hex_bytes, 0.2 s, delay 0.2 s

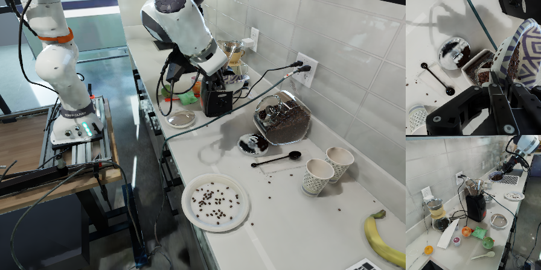R 62 371 700, 39 81 44, 17 -53 83, 11. Camera 686, 0 64 77, 100 0 0

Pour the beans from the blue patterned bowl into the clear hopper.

7DDA2F75B8B7784774DFB
